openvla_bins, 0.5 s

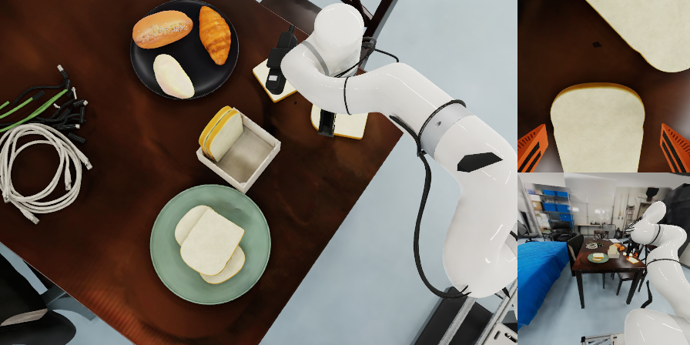R 171 -149 1486, 8 26 96, 26 -94 23, 119. Camera 1429, 0 -25 -97

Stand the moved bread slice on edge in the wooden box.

128 135 138 128 128 126 203
